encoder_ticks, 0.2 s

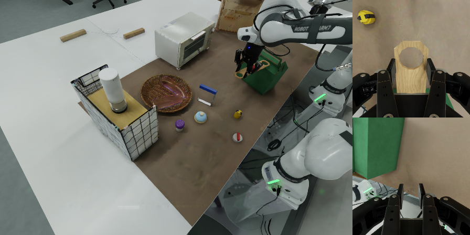R joints 13 -39 -13 -148 24 109 -6, 338 -259 222, -2 50 -86, 5 -86 -50, 26. L joints 1 -18 -21 -131 -6 113 -92, 430 229 181, 0 3 -100, 97 -22 -1, 48. Camera 241 956 716, 35 -45 -82, -73 -68 6
2200,1607,1895,366,2317,3284,1974,26,2054,1840,1810,557,1983,3339,1000,48

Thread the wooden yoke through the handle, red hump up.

2200,1607,1895,366,2317,3284,1974,26,2052,1865,1798,586,1978,3341,970,8
